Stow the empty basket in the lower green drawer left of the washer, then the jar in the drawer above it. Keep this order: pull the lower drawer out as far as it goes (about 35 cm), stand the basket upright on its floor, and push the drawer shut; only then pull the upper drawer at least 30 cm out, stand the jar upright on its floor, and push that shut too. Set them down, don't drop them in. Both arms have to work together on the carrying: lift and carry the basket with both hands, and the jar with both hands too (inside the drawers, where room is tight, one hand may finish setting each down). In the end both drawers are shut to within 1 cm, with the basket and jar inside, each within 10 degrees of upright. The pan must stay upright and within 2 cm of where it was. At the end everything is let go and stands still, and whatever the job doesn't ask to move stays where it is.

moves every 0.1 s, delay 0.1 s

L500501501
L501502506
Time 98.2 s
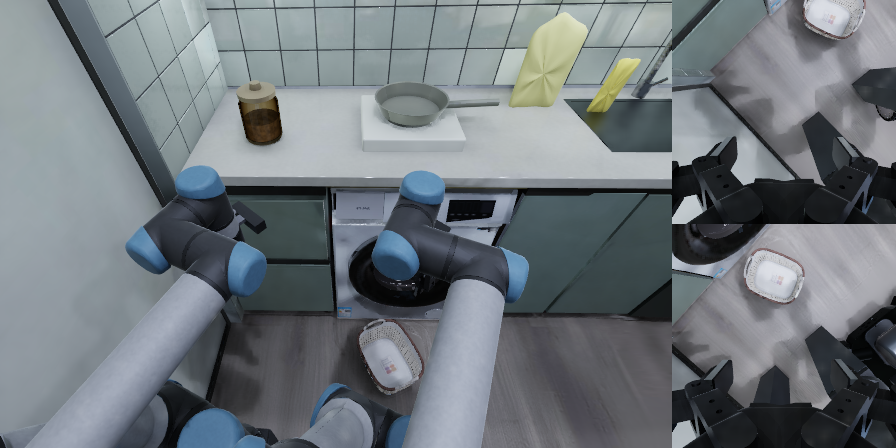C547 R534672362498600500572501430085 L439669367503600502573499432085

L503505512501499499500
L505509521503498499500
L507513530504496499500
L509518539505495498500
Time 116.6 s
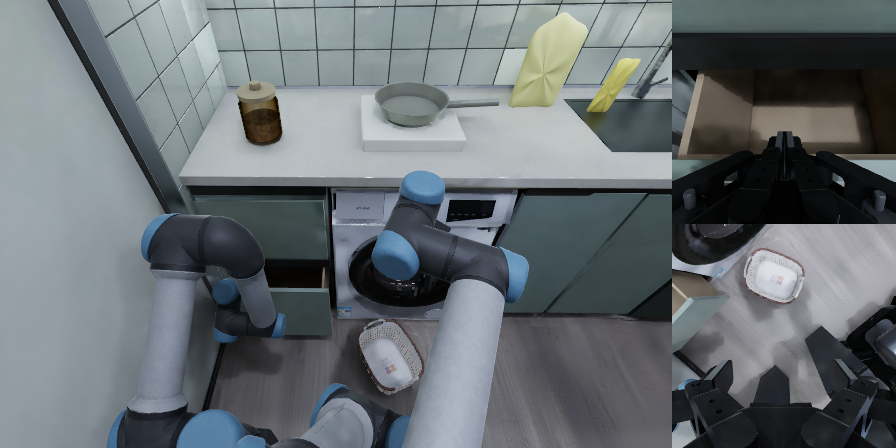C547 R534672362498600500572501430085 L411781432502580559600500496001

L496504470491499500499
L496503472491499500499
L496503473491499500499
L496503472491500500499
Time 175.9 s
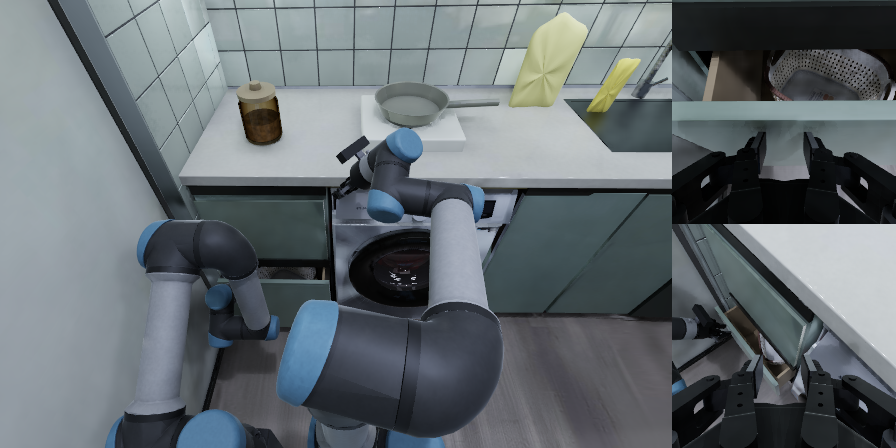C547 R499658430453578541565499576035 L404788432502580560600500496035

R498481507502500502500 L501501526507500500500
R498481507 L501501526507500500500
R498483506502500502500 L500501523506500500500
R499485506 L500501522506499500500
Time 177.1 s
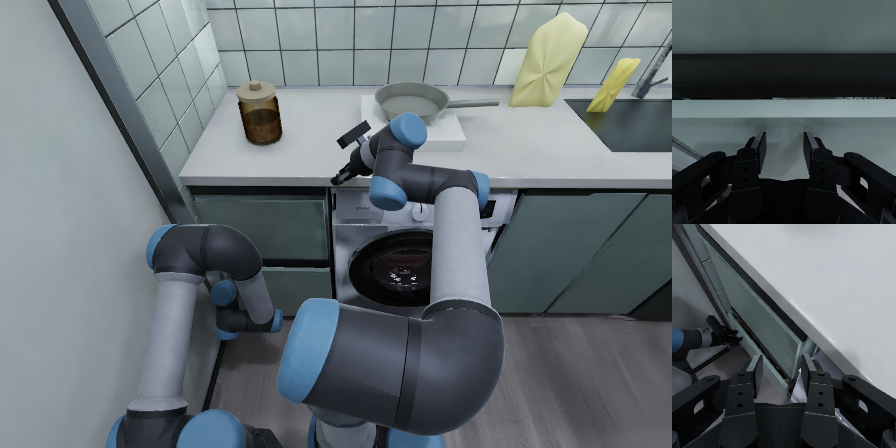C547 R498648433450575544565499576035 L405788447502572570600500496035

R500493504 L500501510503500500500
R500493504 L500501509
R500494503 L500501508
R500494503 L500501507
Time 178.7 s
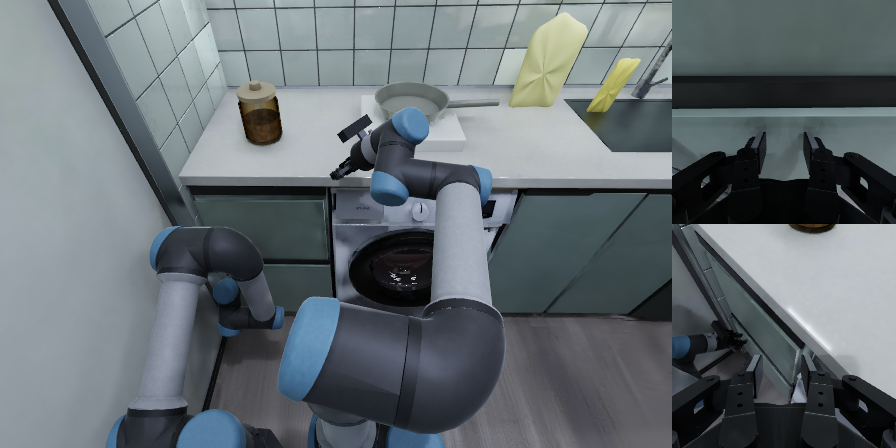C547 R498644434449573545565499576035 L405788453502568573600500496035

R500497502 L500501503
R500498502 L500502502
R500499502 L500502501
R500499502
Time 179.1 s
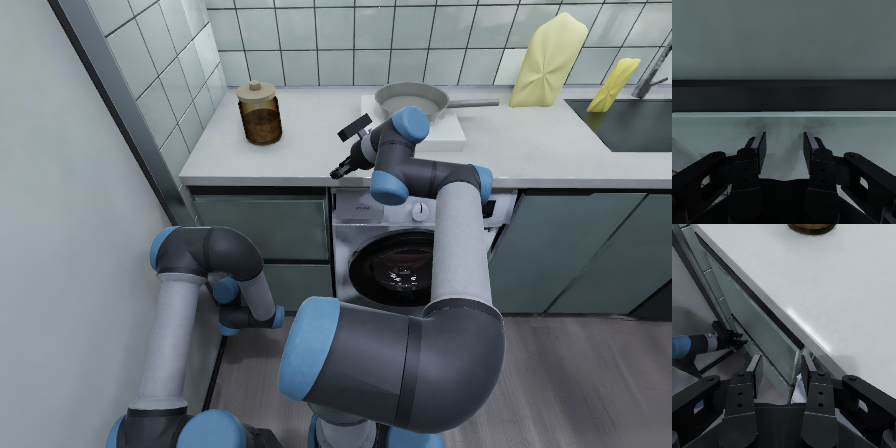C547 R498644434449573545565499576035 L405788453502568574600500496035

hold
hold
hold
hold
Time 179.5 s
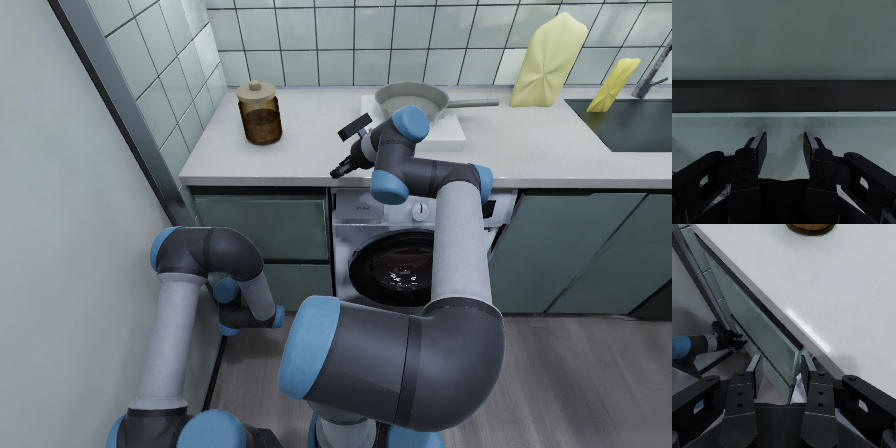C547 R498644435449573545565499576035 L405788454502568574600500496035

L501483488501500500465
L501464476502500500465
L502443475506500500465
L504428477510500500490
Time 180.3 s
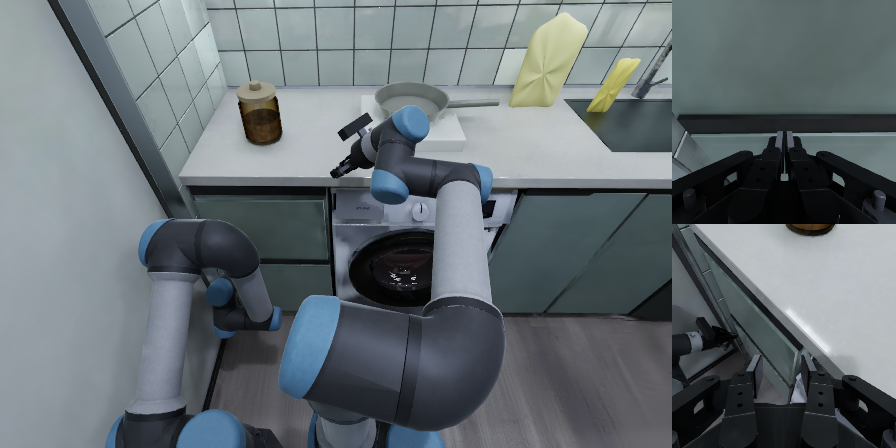C547 R498644435449573545565499576035 L406767448503559581600500496001

L506427501518500499500
L506425502519499499499
L507418503521499500499
L508412503522499500499
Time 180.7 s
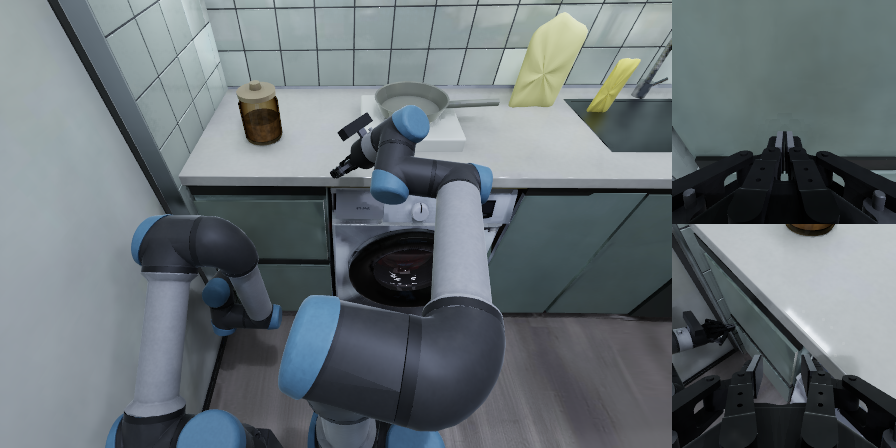C547 R498644435449573545565499576035 L408749448504545589600500496001

L508408503523500500499
L506428502518500500499
L506427502518500500499
L506425502519500500499
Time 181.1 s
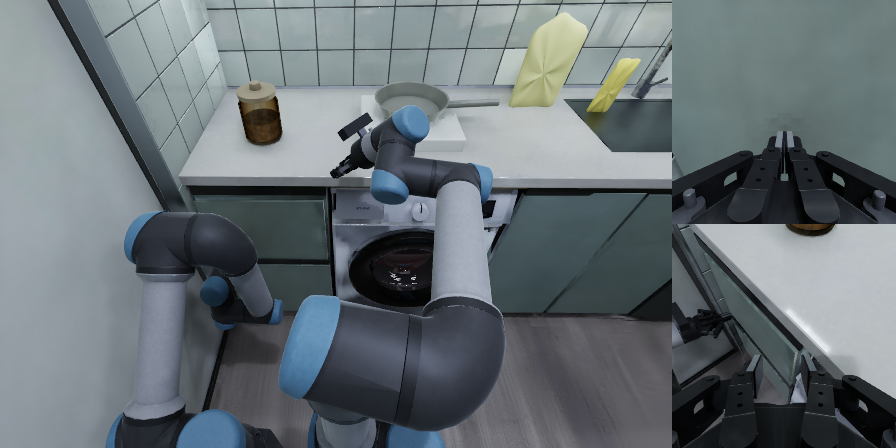C547 R498644435449573545565499576035 L410729450504529596600500496001

L506420503519500500499
L507416504520500500499
L505421507517500499499
L504427510514499499499
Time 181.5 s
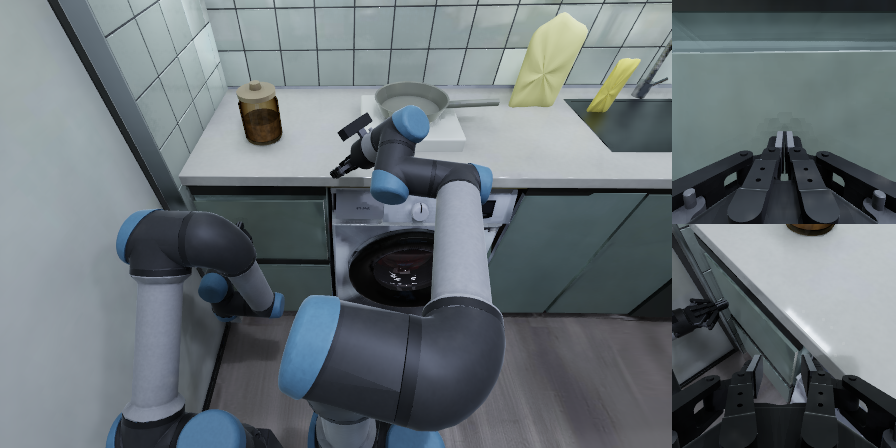C547 R498644435449573545565499576035 L411711451504514599600500496001

L502436513509499500499
L501444516505499500499
L500459513
L500473509
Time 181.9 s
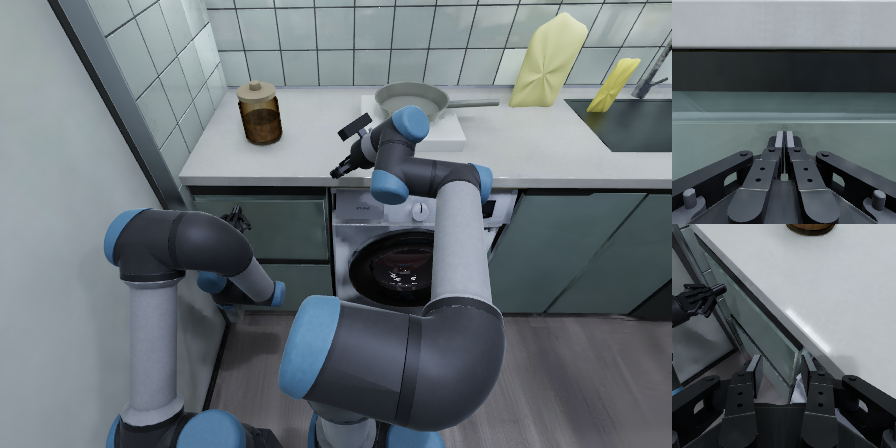C547 R498644435449573545565499576035 L412696454504505600600500496001

L500484505
L500491502
L499494501
L499496500
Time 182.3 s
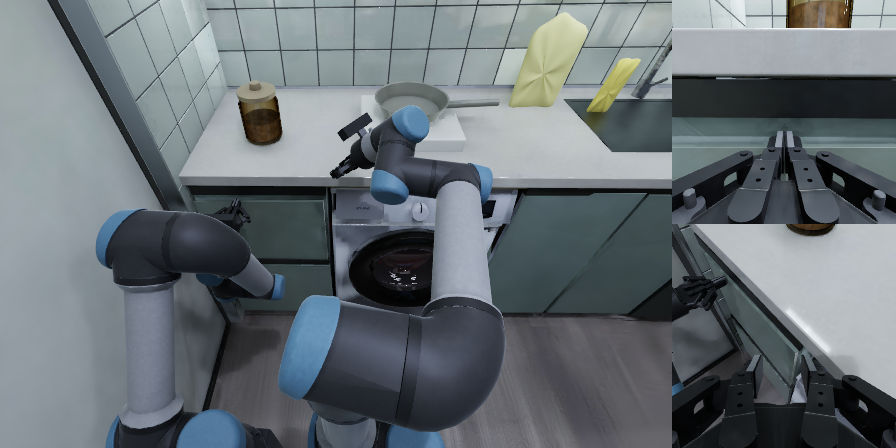C547 R498644435449573545565499576035 L413691455503505600600500497001

L499497499
L499498499
hold
hold
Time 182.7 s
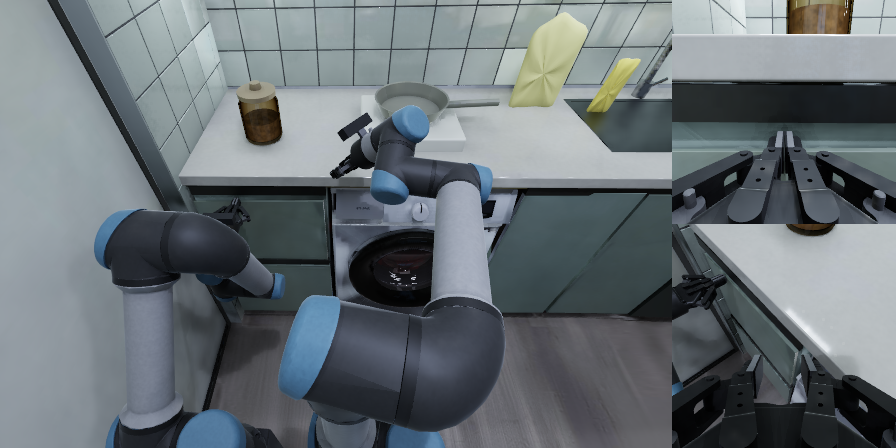C547 R498644435449573545565499576035 L413690456503504600600500497001

hold
L500502499
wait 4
L500501501
L500501503
L500501504
L500501504
L500500504
L500500504
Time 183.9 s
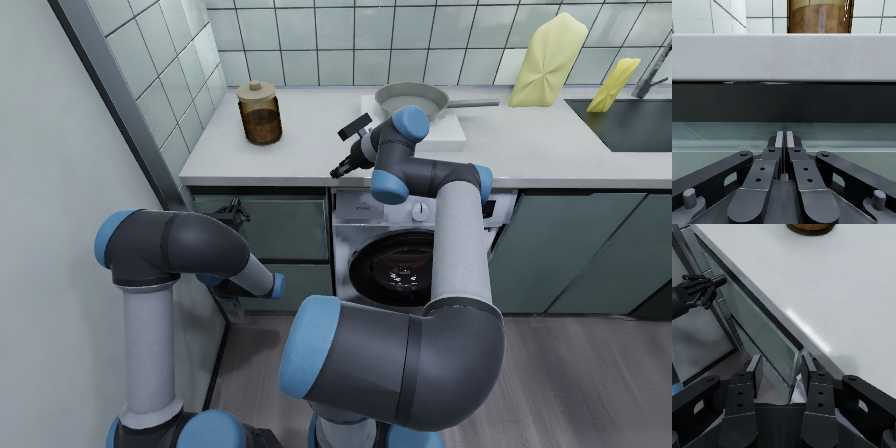C547 R498644435449573545565499576035 L413690456503504600600500497001

L500500503
L500500504
L500500504
L500500504
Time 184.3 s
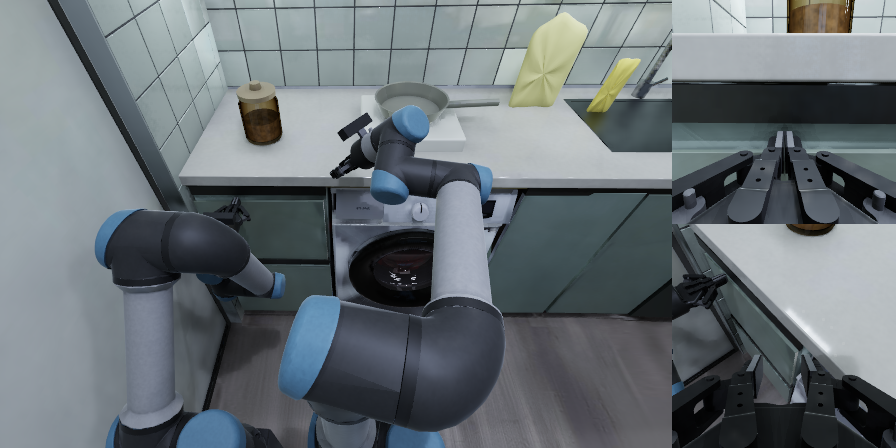C547 R498644435449573545565499576035 L413690456503504600600500497001

L500500504
L500500503
L500500503
L500500503
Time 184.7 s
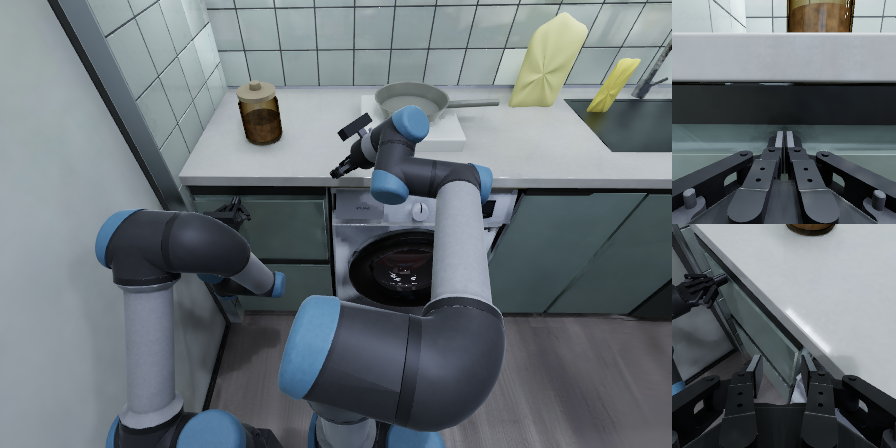C547 R498644435449573545565499576035 L413690457503504600600500497001

L500500503
L500500503
L499500503
L499500503
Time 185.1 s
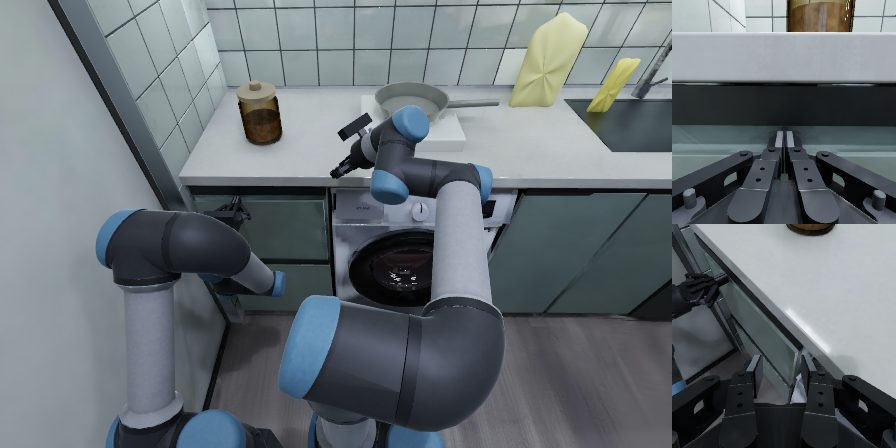C547 R498644435449573545565499576035 L413690458503504600600500497001

L499500503
L499500503
L499500503
L499500503
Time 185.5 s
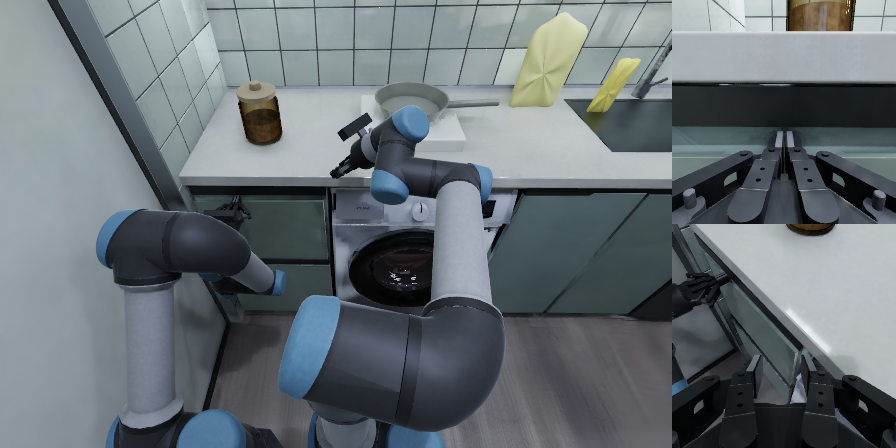C547 R498644435449573545565499576035 L413690458503504600600500497001

L500500500
hold
L500500499
L500500498
L500500497
L500500497
L501501498
L501501498
L501502498
L501503499
L501504499
L501504499
L501503499
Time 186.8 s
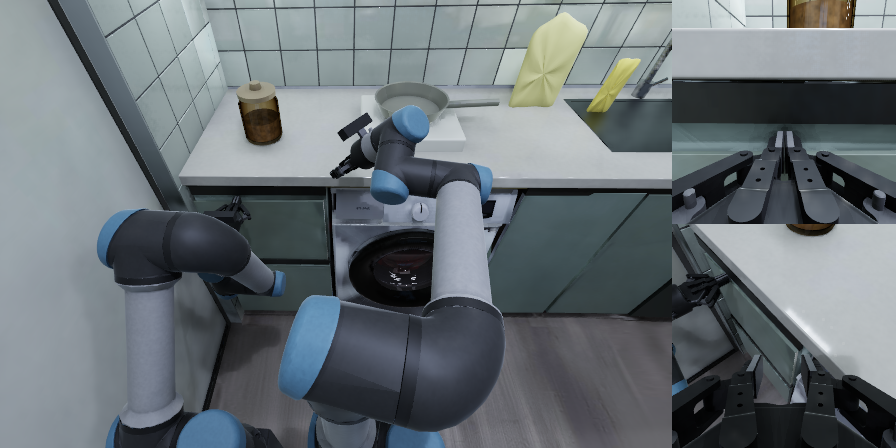C547 R498644435449573545565499576035 L413691458503504600600500497001

L501503499
L501504499
L501504499
L501505499
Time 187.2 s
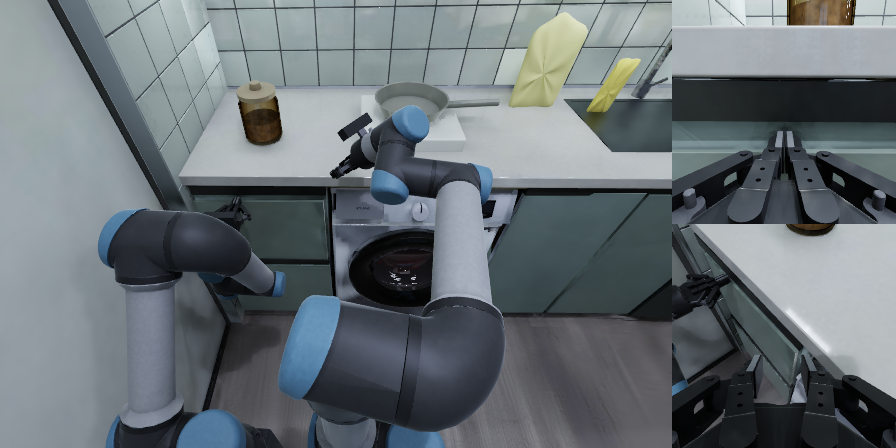C547 R498644435449573545565499576035 L413691458503504600600500497001

L501505499
L501505500
L501505500
L501505500
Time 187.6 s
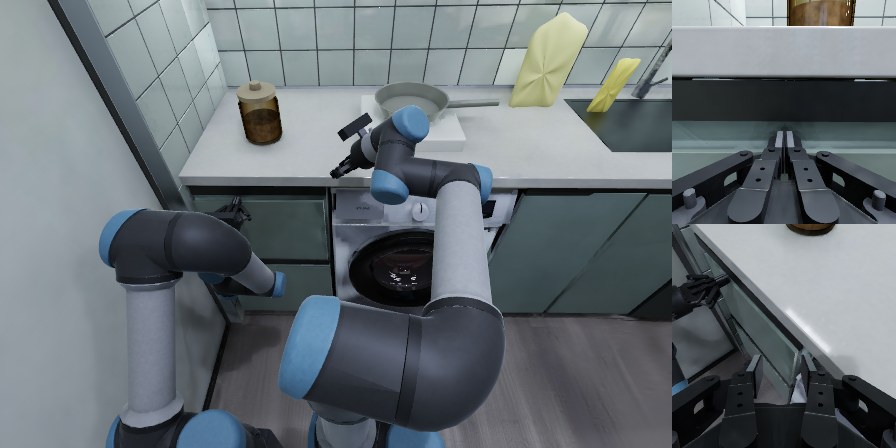C547 R498644435449573545565499576035 L413691458503503600600500497001

L501505500
L501505500
L501505500
L501505500
R500500500500500500525 L501507500
R500500500500500500525 L501508500
R500500500500500500525 L501508500
R500500500500500500525 L501508500
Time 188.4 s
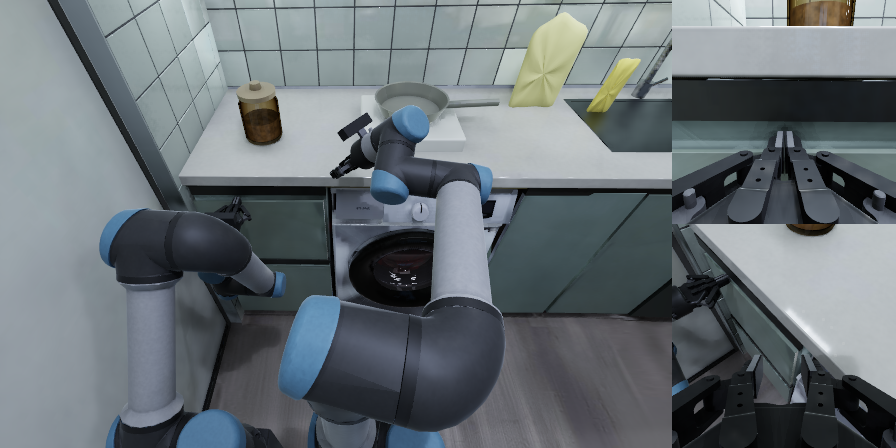C547 R498644435449573545565499576041 L413691458503503600600500497001

R500500500500500500513 L501508498
L501508497
L501508494
L501508491
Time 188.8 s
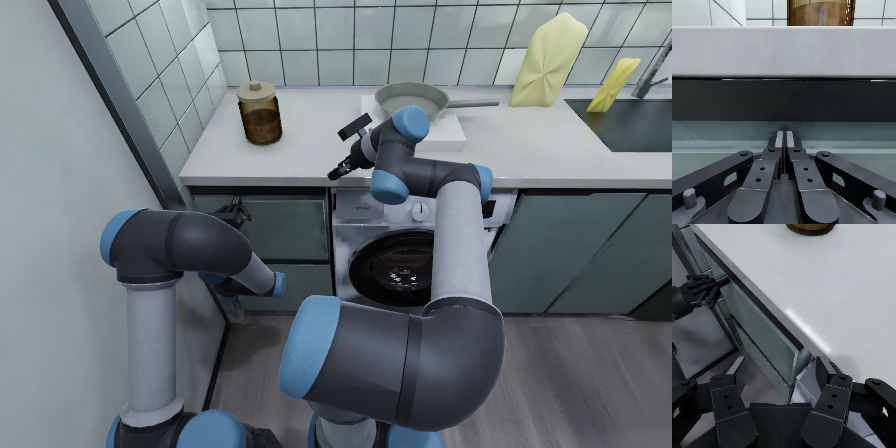C547 R498644435449573545565499576060 L413691458503502600600500497001

L501508487
L501508485
L501508483
L501508482
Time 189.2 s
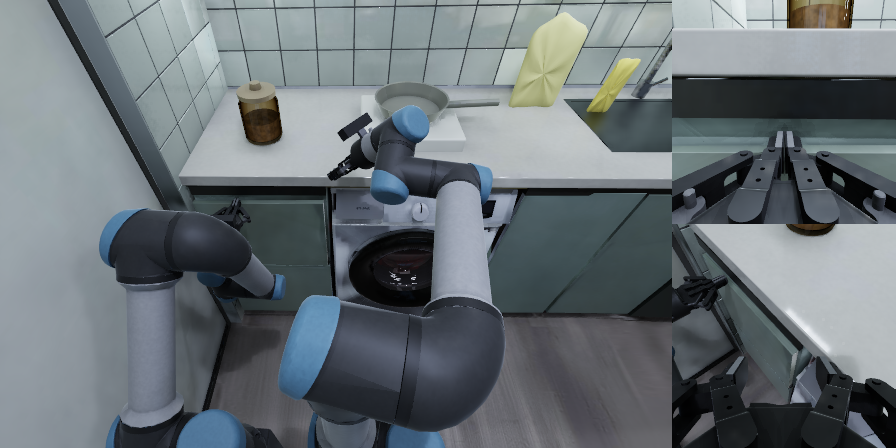C547 R498644435449573545565499576060 L412691455503502600600500497001

L501508481
L501508481
L501508481
L501508481
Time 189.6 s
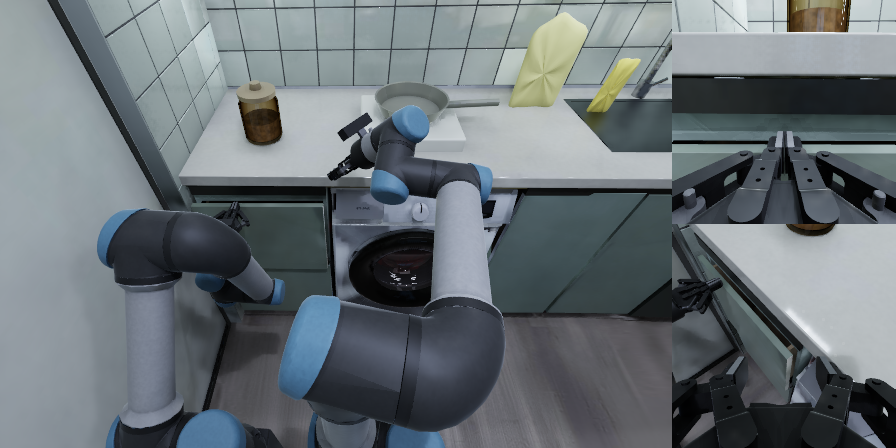C547 R498644435449573545565499576060 L412691451503502600600500497001

L501508481
L501508481
L501508481
L501508481
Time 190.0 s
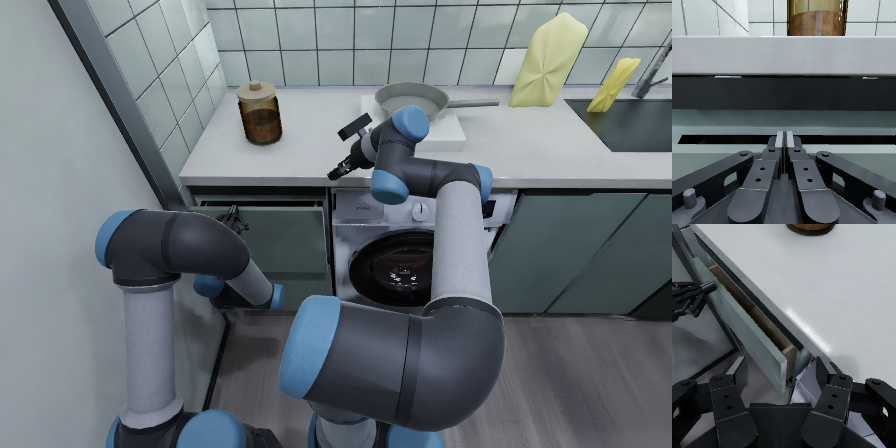C547 R498644435449573545565499576060 L412691447503502600600500497001

L501503485494500500499
L501498488490500500499
L501494492487500500499
L501490495485500500499
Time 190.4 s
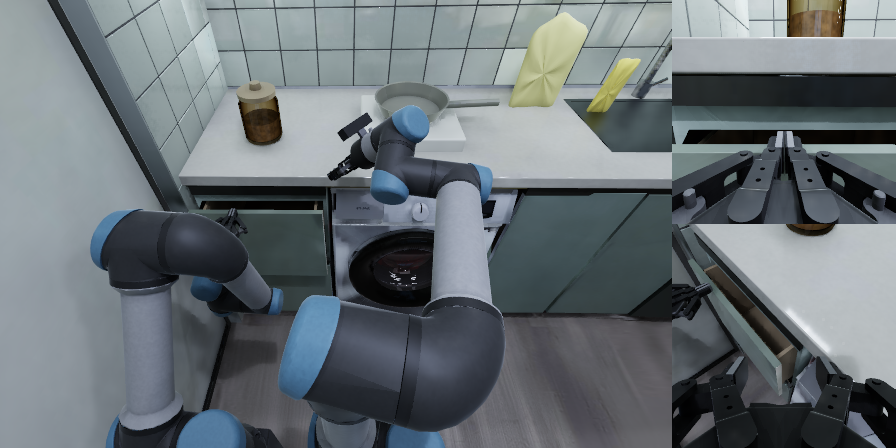C547 R498644435449573545565499576060 L412691444503505600600500497001

L501489500481500500499
L501490504477500500499
L501493508473500500499
L501495510471500500499
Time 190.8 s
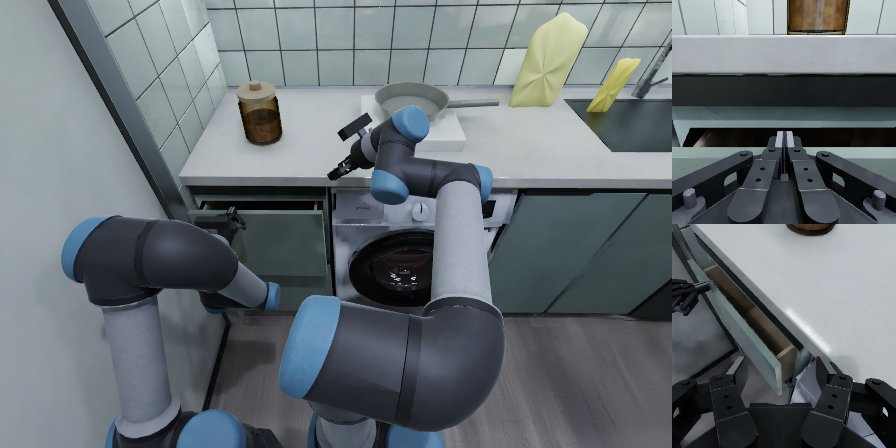C547 R498644435449573545565499576060 L412689444503521598600500497001

L501497511470500499499
L500497512470500499499
L500500513472500499499
L499503513475500500499
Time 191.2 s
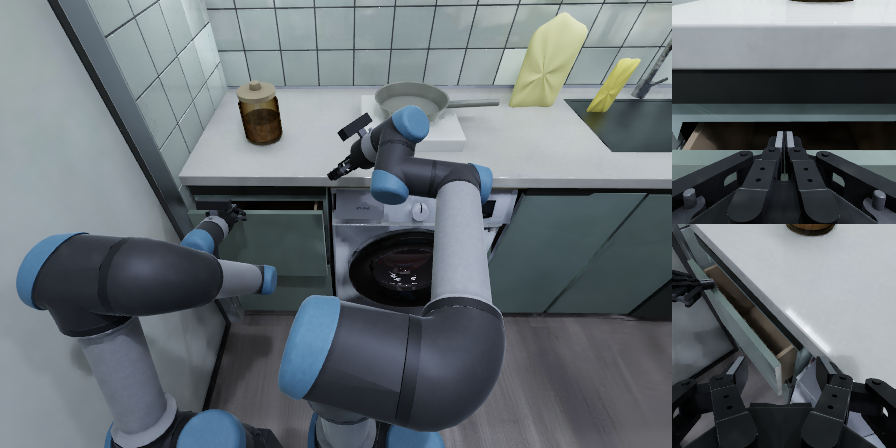C547 R498644435449573545565499576060 L413689447503544590600500497001

L499507514478500500499
L499510514481500500499
R497498504 L499509508485500500499
R493496509501500501500 L499506502489500500499
